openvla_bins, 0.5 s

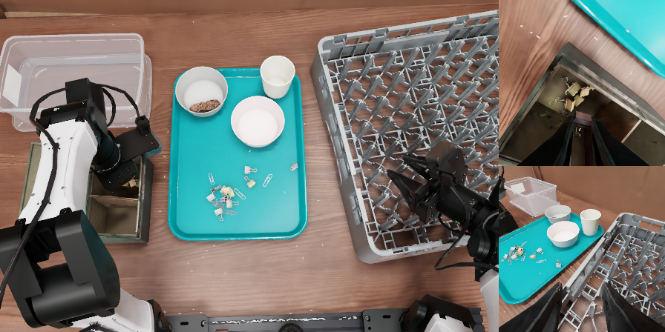R 266 3 733, -62 -52 59, 74 -64 21, 39. L -257 17 842, 1 33 94, 60 75 -27, 18. Camera 906, -1 -30 -95

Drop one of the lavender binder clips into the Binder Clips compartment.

128 128 128 128 128 128 109 123 130 132 128 130 132 39
